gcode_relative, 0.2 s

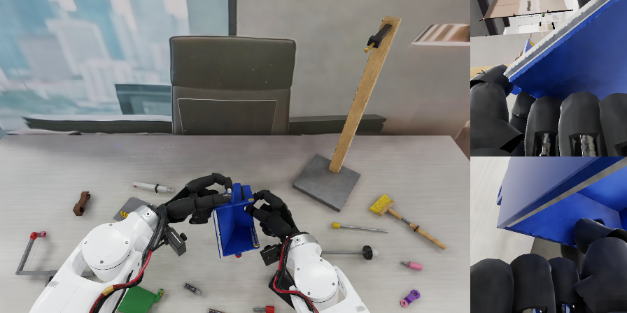R 488 -56 111, 39 89 23, -83 24 50, 1, tips -8 -144 184, -2 -148 182, -19 -117 104, -9 -115 98, 5 -116 88. L 446 -11 214, -5 -92 38, 82 -25 -51, 12, tips -12 146 196, -9 160 188, -13 122 113, 1 121 103, 13 122 90. Camera 90 -16 695, 69 -1 -73, -2 -100 0

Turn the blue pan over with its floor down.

T1 G91 G1 X-0.3 Y-0.2 Z-0.2 A-0.3 B0.0 C0.0 S0.0
T2 G91 G1 X0.0 Y0.0 Z0.0 A0.0 B0.0 C0.0 S0.0
